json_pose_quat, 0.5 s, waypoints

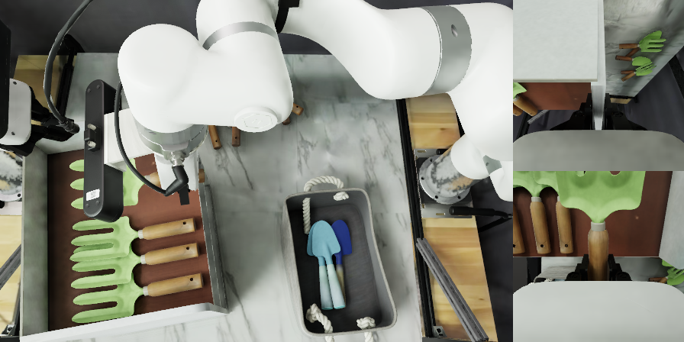R -125 42 409, -3 10 -99, 98 18 -1, 21. L -40 244 395, 11 -63 -77, 98 18 0, 11. Camera -333 -72 1007, 34 0 -94, 1 -100 0
{"right": {"position": [-0.125, 0.042, 0.409], "rotation": [0.044, -0.641, -0.765, -0.029], "gripper": 0.021}, "left": {"position": [-0.040, 0.244, 0.395], "rotation": [0.262, 0.603, 0.721, -0.219], "gripper": 0.011}}

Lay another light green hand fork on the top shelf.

{"right": {"position": [-0.146, 0.069, 0.352], "rotation": [0.042, -0.641, -0.766, -0.026], "gripper": 0.000}, "left": {"rotation": [0.261, 0.603, 0.721, -0.220], "gripper": 0.000}}
